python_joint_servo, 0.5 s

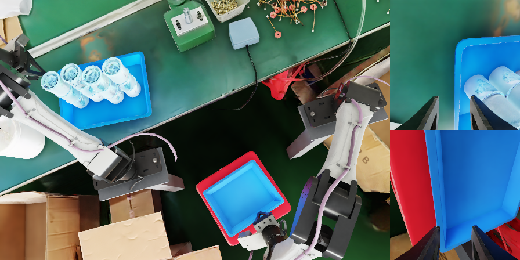R joints 139 163 101 -47 20 36, -240 -27 -178, 46 6 -89, 84 27 46, 28. L joints 34 133 116 -88 13 40, 342 498 100, -9 -33 -94, -6 -94 33, 27. Camera -158 36 830, 26 7 -96, -26 -96 -14
right.servo_j([2.431, 2.851, 1.769, -0.823, 0.358, 0.629])
right.gripper.move(0.028)
left.servo_j([0.597, 2.327, 2.021, -1.534, 0.220, 0.697])
left.gripper.move(0.027)

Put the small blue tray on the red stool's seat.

right.servo_j([2.432, 2.810, 1.788, -0.805, 0.358, 0.619])
left.gripper.move(0.028)
